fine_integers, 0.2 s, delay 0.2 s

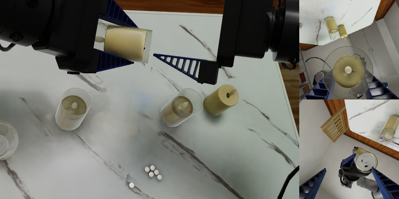R 430 -12 270, 33 81 -48, -87 6 -50, 103. L 412 31 223, 0 -88 -47, 93 -16 32, 51. Camera 151 199 716, 31 -34 -89, -11 -94 32
43003,-1225,27019,-16313,13076,3561,10318,41151,3057,22276,17621,12179,-7293,5091

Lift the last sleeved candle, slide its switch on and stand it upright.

43165,-559,26937,-16308,13066,3565,10337,41149,3053,22277,17616,12179,-7284,919
